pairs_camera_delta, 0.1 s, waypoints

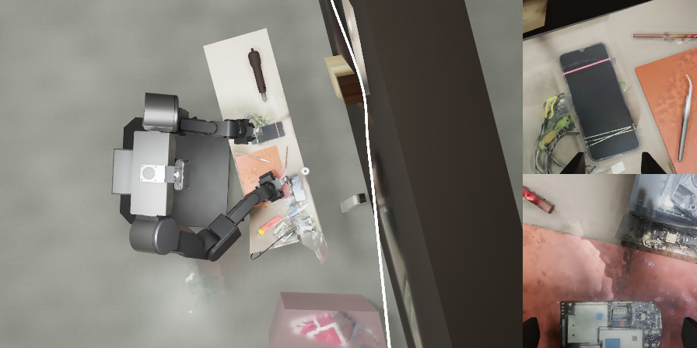R 66 43 1985, 35 -21 91, 49 87 2, 82. L -32 -169 1834, 56 3 83, -5 100 0, 31. Base. Camera 2005, 3 0 -100

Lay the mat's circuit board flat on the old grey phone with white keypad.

R: position x=+2 y=+1 z=+5 rotation rx=+0.5 ry=+0.3 rz=+0.6 grip=+1 | L: position x=+1 y=+0 z=+0 rotation rx=+0.1 ry=-0.3 rz=-0.4 grip=+1 | base forward=-1 left=+0 turn_left=+0.0
